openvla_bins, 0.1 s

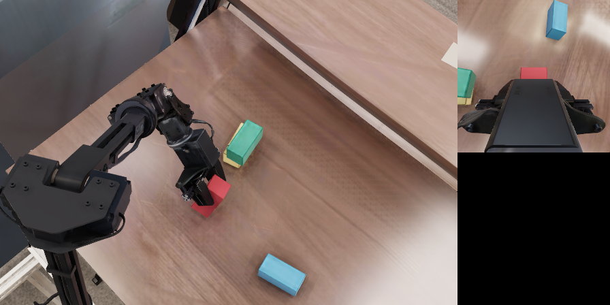R -25 53 835, 43 76 49, -40 64 -65, 29. Camera 829, 0 -45 -89

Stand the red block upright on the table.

131 132 127 128 142 130 91
